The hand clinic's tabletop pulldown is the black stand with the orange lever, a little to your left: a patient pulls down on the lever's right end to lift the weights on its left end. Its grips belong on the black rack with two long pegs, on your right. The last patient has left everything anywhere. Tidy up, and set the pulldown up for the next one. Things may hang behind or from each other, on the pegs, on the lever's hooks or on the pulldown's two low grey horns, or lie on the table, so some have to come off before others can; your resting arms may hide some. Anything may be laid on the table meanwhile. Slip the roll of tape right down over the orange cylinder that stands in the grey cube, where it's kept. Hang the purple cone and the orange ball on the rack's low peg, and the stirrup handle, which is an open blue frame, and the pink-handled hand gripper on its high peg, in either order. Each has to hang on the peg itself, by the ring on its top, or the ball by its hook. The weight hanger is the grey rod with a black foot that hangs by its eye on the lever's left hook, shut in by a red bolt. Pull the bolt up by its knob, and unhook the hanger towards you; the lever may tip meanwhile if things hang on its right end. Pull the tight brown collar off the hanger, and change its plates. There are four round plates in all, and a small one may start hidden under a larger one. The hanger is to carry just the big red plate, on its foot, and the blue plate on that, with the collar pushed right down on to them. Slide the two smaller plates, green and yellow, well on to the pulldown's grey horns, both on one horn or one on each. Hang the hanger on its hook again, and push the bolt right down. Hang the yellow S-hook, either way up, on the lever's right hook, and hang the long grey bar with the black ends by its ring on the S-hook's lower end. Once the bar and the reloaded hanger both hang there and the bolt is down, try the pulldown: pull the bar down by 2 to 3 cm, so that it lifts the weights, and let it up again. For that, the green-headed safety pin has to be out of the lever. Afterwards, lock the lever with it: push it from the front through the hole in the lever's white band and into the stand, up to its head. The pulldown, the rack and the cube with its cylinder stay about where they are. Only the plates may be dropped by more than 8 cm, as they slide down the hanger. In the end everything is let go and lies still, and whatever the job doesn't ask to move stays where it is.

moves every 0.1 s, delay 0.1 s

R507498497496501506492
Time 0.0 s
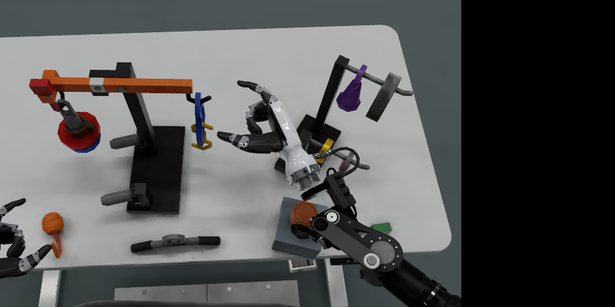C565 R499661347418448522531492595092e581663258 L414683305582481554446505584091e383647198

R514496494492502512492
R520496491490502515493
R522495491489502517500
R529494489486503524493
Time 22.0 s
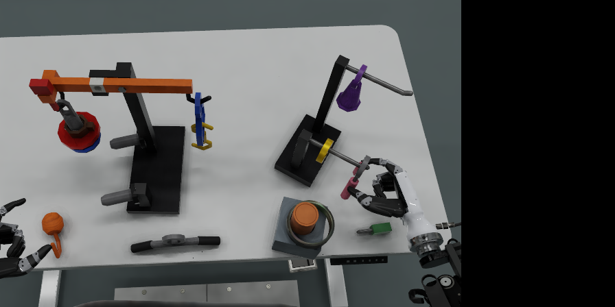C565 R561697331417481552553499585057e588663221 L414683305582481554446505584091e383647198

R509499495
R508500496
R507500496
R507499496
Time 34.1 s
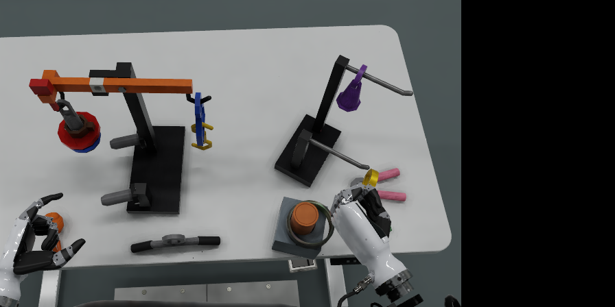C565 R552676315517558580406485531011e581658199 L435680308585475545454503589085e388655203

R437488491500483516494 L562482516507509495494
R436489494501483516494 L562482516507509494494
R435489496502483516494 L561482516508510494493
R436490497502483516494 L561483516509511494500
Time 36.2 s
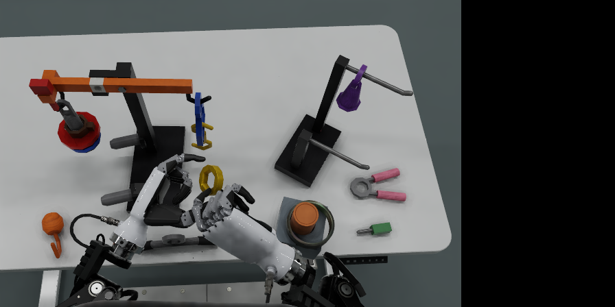C565 R491666313444541572425439476011e574674225 L488665317589454507485485598067e408673230

L505496501e495497509
L503496502
L502498501501499501460
L501499500501499500460
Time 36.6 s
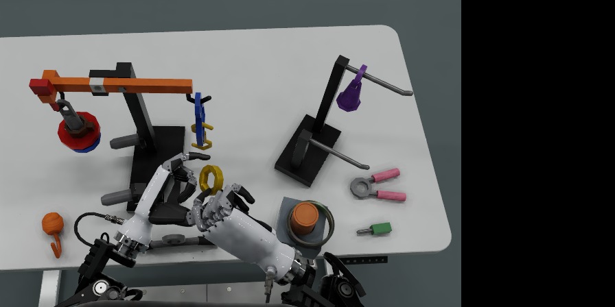C565 R491666313444541572425439476011e574674225 L490664318589454507485485598048e408673232

L500499500500500500460
L500500500500500500460
L500500500500500500460
hold
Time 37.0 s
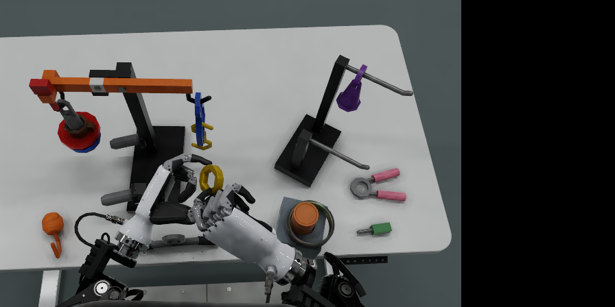C565 R491666313444541572425439476011e574674225 L490664318589454507484485598048e408673232

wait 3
R500500499500500500528
R500500499500500500528
R500500500500500500518
R500500500500500500505
hold
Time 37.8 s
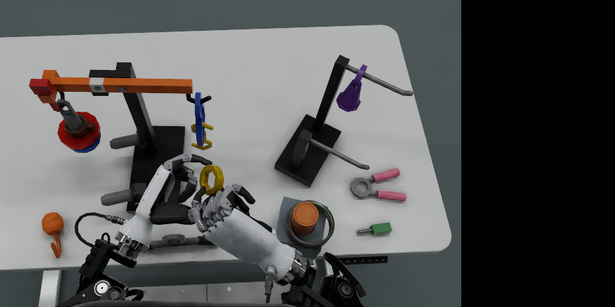C565 R491666313444541572425439476028e574674224 L490663318589454507485485598048e408673232

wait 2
R504496495
R507494491
R508495491
R508496494e516490501
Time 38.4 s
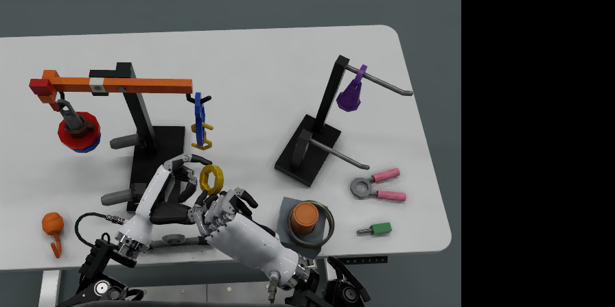C565 R493665310443541572425439475028e576673223 L490663318589454507485485598048e408673232

R505497497e515491506
R503498496
R504497496
R505497495
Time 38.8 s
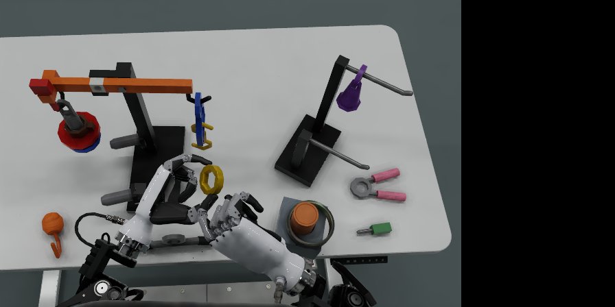C565 R494664308444541572425439476028e580670223 L490663318589454507485485598048e408673232

R505496496
R505496496e509493501
R504498498e508494503
hold
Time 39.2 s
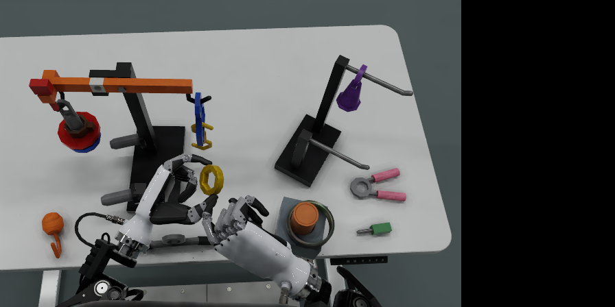C565 R496663307444541572425439476028e583668222 L490663318589454507485485598048e408673232

hold
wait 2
R513500502505500491500 L487505499495498497490
R526501503511500482500 L475510498491496494490
R541504505517501472505 L458519497485493490490
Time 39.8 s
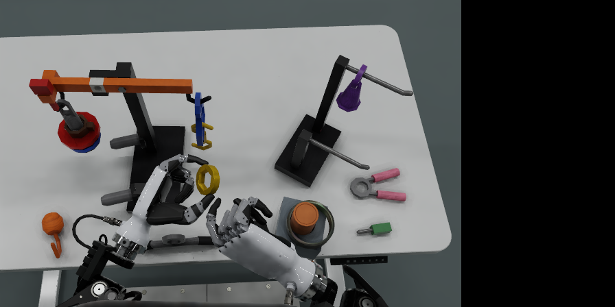C565 R501663307449542575418450472028e589662222 L485665318586451512481492598048e406672228

R550505505520501467505 L448523495481492487490
R553505505522502464505 L442529493477491486490
R551506505523503464500 L440531493475490486490
R549507506523504465500 L441533493473490485490
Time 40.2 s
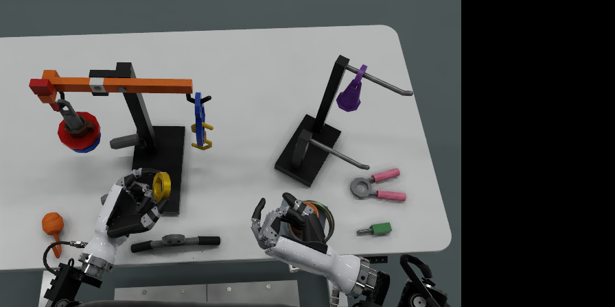C565 R521664308472537589405506468031e600644221 L462675318571442540470527592048e401669216

R548507507523504465500 L442533493472490484490
R546508507523504466500 L446533494469489483490
R544509508523504466500 L449532495466489483490
R542509509523505466505 L458529497466489482490e484485494
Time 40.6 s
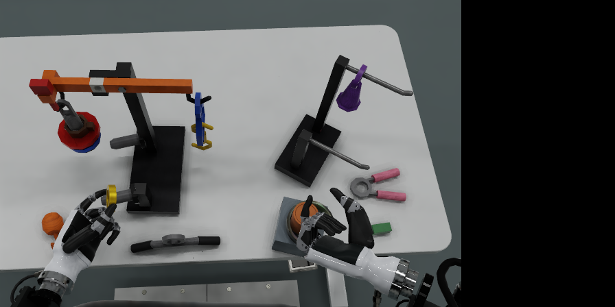C565 R537667311489517598418554482031e605631218 L440688318551451570469566569048e396664208

R540509511523506467505e499493489 L465525499466489483490
R536508512523505467505e497502490 L476520503467490483490
R535506514524505468500 L484515507468490482490
R532504517525504468505 L497514512471490481490
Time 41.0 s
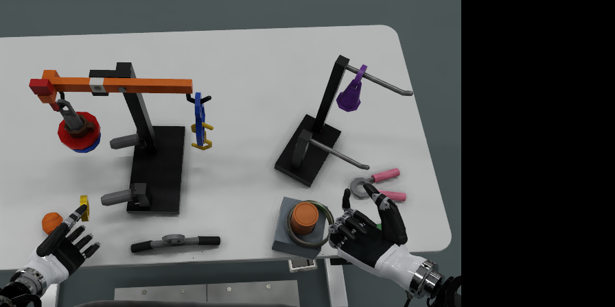C565 R554670315496481598460590515034e604628215 L426702318526490596486598514048e389659213

R529505518524504468500 L504514516473490481490
R524502521524503468500 L502511515480493489490e454447567
R521500523524502468500 L491510515482493493490e466452558
R517498526525501468505 L485505513488494497490e479465540
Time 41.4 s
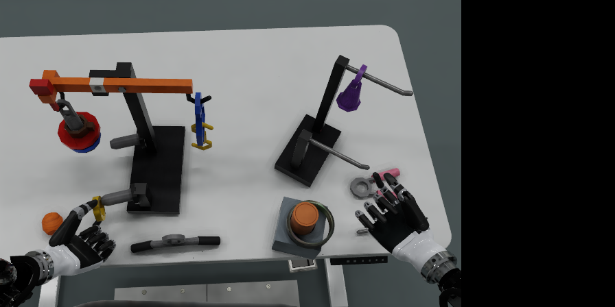C565 R564672323482454587507588548035e603635217 L432710319519515597508598483048e381652228

R514497529525501468505 L485495515498496501490e489478521
R509496534525500468505 L493494509
R506495537524499467500 L499497503
R499494544524498467500
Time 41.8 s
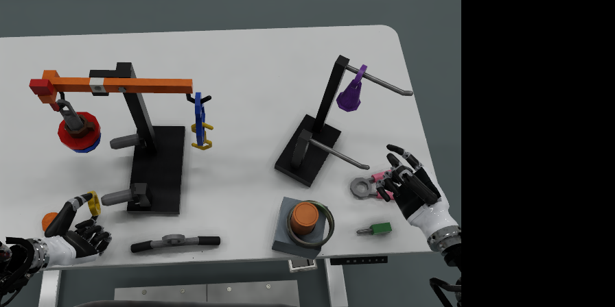C565 R568672334457443570539559571038e601644224 L428709322516517597508598482048e377645236

R493494549523497467500 Le495488508
R487494551520497471500 Le494485510
R485495551517497474500 L496494505
R487496538510498482500 L498496504
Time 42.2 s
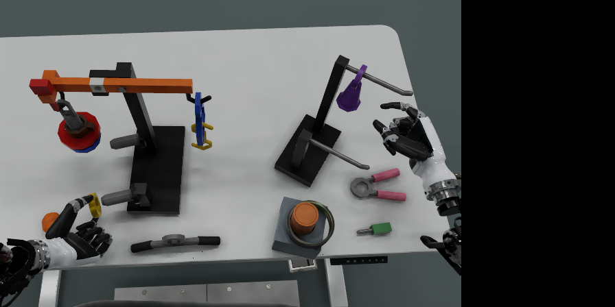C565 R565671355426455550552508585038e597653241 L428709323515517597508598482048e376641238

R491496526506499489500
R496499512503500494500 Le498491507
R498499504 Le498491506
R499500500 L497495504
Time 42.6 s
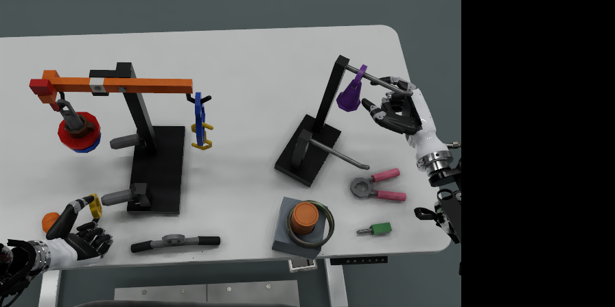C565 R563670362421461547552498585038e594654250 L429709322516518597508598481048e375640239

L499497502
hold
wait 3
L507499503499502501490
L515499505498504502490
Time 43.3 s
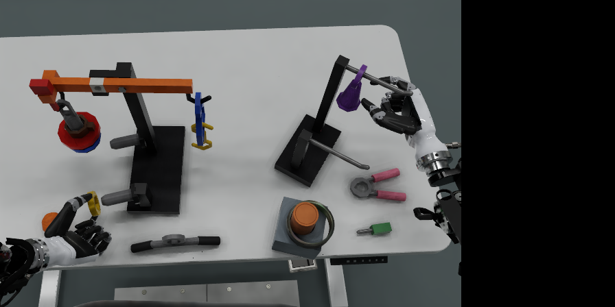C565 R563670362421461548552498585038e594654250 L429709322516518597507598481048e376639241

L522499507498503501490
L524499507e508502520
L518500504e504496517
L514498505
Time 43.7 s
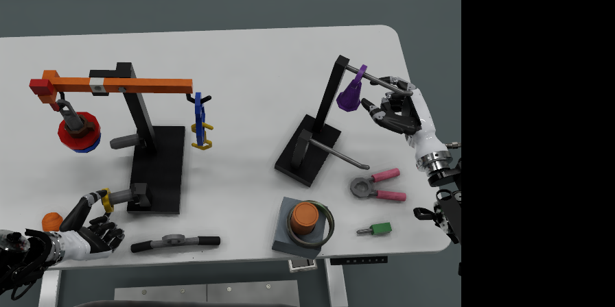C565 R563670362421461548552498585038e594654250 L436709324518520596506598479048e378641246

L514499505
L515500504
L512500503e504494514
L507499502e501488514
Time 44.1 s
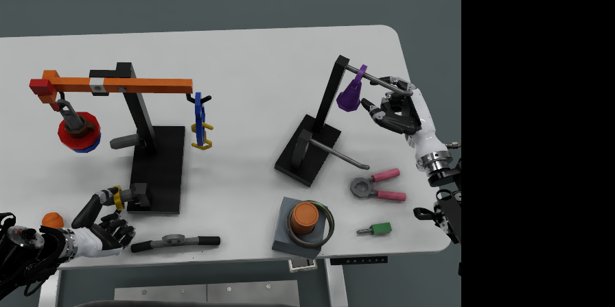C565 R563670362421461547552498585038e594654250 L442709325518519596506598479048e380641250

L504498503
L504500503
L506501502
L507502501e503492512
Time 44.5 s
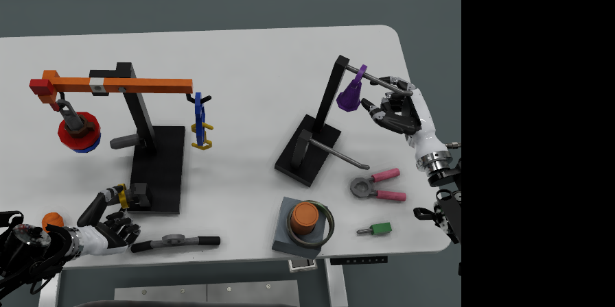C565 R563670362421461547552498585038e594654250 L443709326518519596506598480048e380639253

L507502501e503489514
L505500503
L503500501500500500528
L501501500500500500528
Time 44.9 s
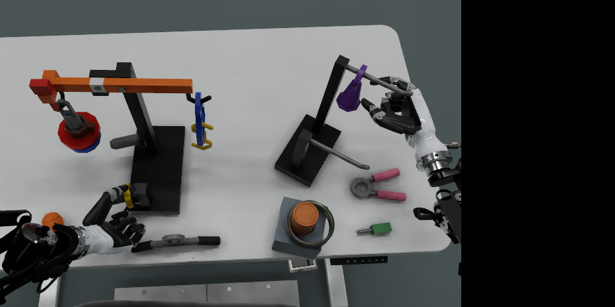C565 R563670362421461547552498585038e594654250 L445709327519519596506598479048e382637257

L500501500500500500522
L501501500500500500506
hold
hold
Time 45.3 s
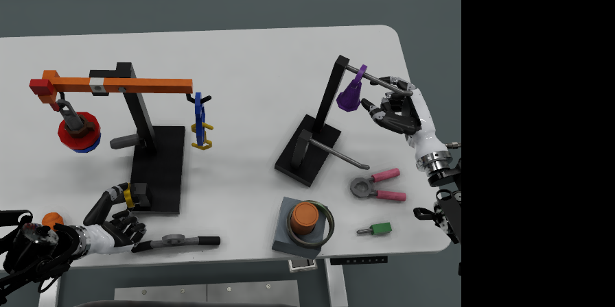C565 R563670362421461547552498585038e593654250 L446709327518519596506598480064e382637257

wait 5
R493502504
R485503508
R483502509
R486501508
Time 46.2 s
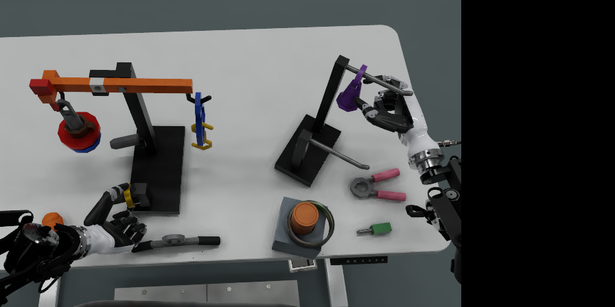C565 R559671364421461548552498585038e592655251 L446709327518519596506598480064e382637257

R493500504500501501460
R498499501500501501460
R500499500500500500483
R500500500500500500483
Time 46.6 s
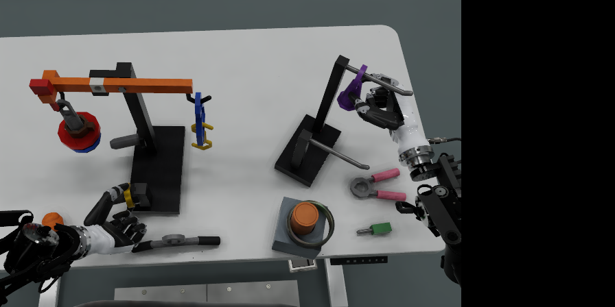C565 R556671365422461548553499585023e591656252 L446709327518519596506598480064e382637257

R501500500500500500483
R505494498
R508488496
R517489491
R523494488
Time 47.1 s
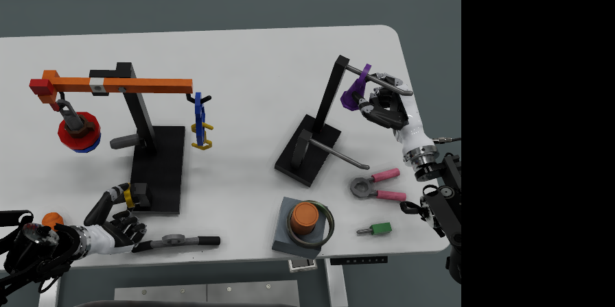C565 R558669364422461548553499585023e592655251 L446709327518519596506598480064e382637257

R526498486
R526498486
R526498486
R525498488
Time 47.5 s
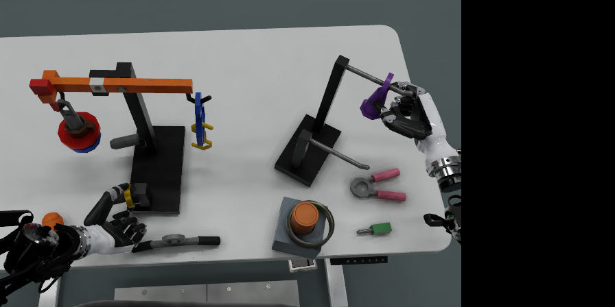C565 R568669357422460548552499585023e597651246 L446709327518519596506598480064e382637257

R517498492
R514497494
R513496494
R513497494
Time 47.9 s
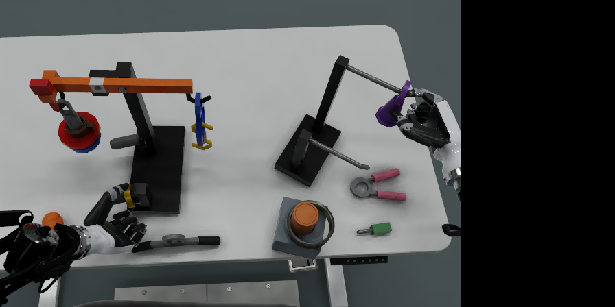C565 R573668354422461548552499585023e598649243 L446709327518519596506598480064e382637257

R511497495
R509497496
R508497497e499503496
R508498497e499504496
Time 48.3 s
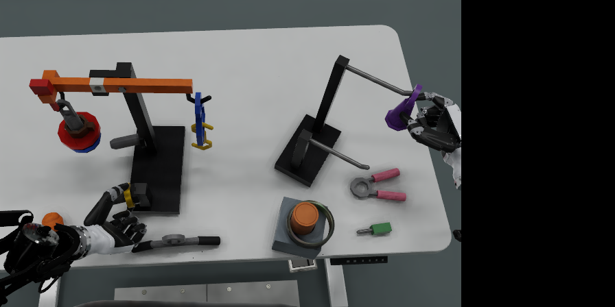C565 R577668352421461548552499585023e599648241 L446709327518519596506598480064e382637257

R508498497
R507499497
R505498498
R503498499
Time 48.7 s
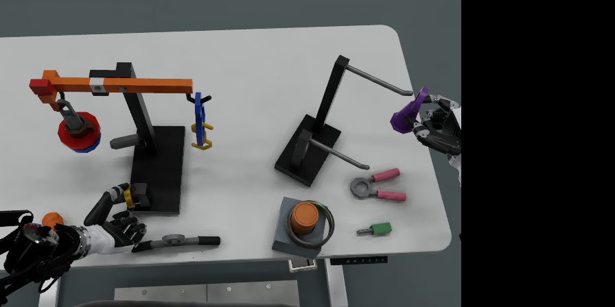C565 R579668351422461548553499585023e599649240 L446709327518519596506598480064e382637257

R502497500
R502497500
R501496501
R501497501
R502497501
R502497500
R501497500
R501497500
R501497501
R501497501
R501497501
R501498500
R501498500
R501506491500500501490 L494499492
R501514481499499502490 L487497485
R494529471499500502490 L476497479497494494495
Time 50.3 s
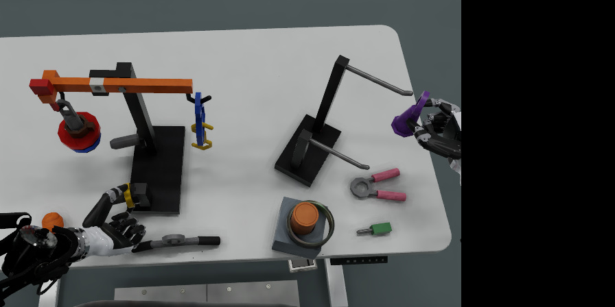C565 R579670348422460548552500585023e599649238 L445709325519519596506598480064e380636255

R485538466499502502490 L468496478495489488495
R478545463e486524472 L461498481492482479500e481481468
R476546464499501500490e481528474 L458499484490477473500e484483468
R479537474 L456502487490476472500
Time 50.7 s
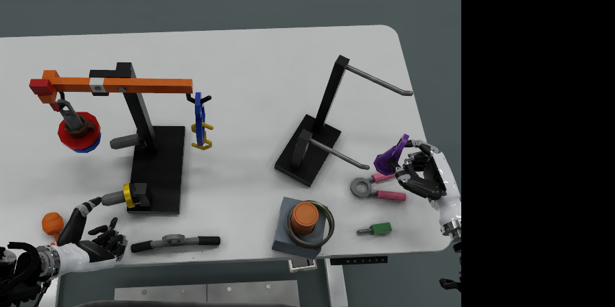C565 R572686335422461549553501585023e596655230 L434707317506525597534591475064e374631245

R479530482 L457506486490476472500
R479516496 L461510486491476471495
R478506507 L465511488492477470495
R478499513e485515504 L471513489492477470500
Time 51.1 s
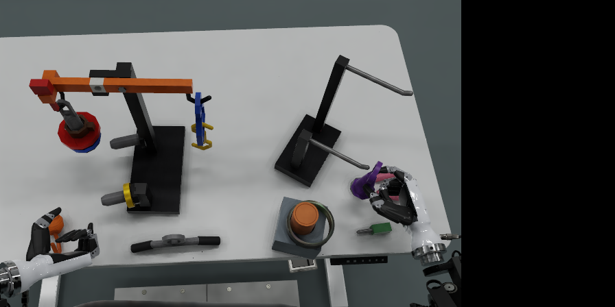C565 R564696330423461551554502584023e590662226 L420709313488539591576563483062e371629235

R477499513e484516504 L477512492493477470500
R480498514 L484513493493477470500
R479497514 L487514495493477471500e509528478
R478498514 L491514496493479474500e511529476
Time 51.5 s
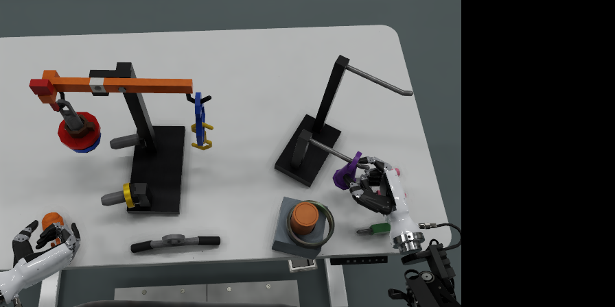C565 R555697335423461551554502584023e585667228 L412712312480555581597524508061e372635230

R477498513 L494520490492480475500
R479500512 L498514493495485482500
R481501511 L499507498497490489500
R489505508e487509506 L500503499499495494500e508512486
